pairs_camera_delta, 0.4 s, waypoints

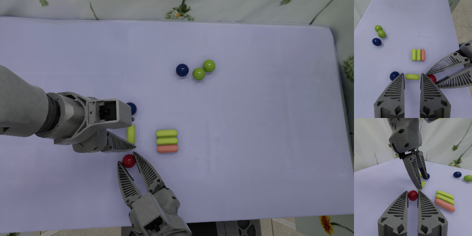R -113 106 581, -49 -59 65, 84 -53 15, 33. L -115 36 583, 33 17 93, 10 97 -21, 57. Camera 622, 5 -21 -98

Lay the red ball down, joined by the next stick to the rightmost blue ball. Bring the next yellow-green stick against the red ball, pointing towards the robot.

R: position x=+1 y=+0 z=+0 rotation rx=+0.0 ry=-0.1 rz=+0.0 grip=-7 | L: position x=+1 y=-24 z=-15 rotation rx=+0.9 ry=-4.3 rz=-17.1 grip=-23
